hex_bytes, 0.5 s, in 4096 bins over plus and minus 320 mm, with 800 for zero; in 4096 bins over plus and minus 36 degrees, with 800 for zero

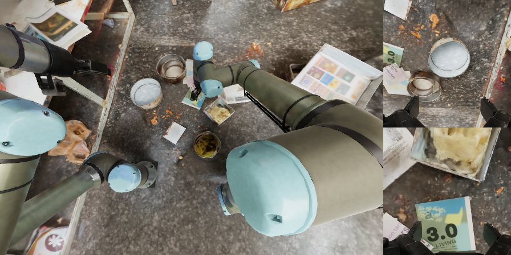R 13 672 412, -4 100 3, -55 0 -84, 88. L -358 355 319, 4 88 48, -100 1 8, 88. Camera 783, -5 96 28, 100 5 0

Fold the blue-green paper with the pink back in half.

7718E08D77F18696FA000800800800800800800000
